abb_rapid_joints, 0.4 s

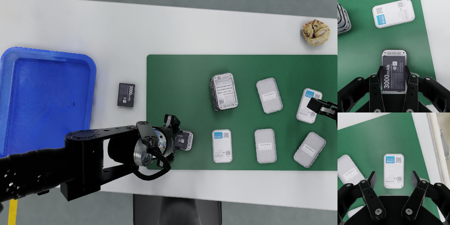R joints 26 -41 32 67 -80 27 -27, 353 -395 76, 33 -9 -94, -26 -97 0, 75. L joints -58 0 21 -70 -48 26 13, 235 9 39, -4 -37 -93, -99 13 -1, 47. Camera 307 31 695, 1 1 -100, 4 -100 -1
T_ROB_R: MoveAbsJ [26.4,-41.2,32.3,67.1,-79.9,26.8,-27.0], vmax, fine, tool0;
T_ROB_R: g_MoveTo 74.6;
T_ROB_L: MoveAbsJ [-58.0,-0.2,21.4,-69.8,-47.7,26.3,12.7], vmax, fine, tool0;
T_ROB_L: g_MoveTo 47.2;

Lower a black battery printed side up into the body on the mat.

T_ROB_R: g_MoveTo 74.4;
T_ROB_L: MoveAbsJ [-57.7,-0.7,21.9,-68.2,-47.3,25.1,13.9], vmax, fine, tool0;
T_ROB_L: g_MoveTo 36.6;
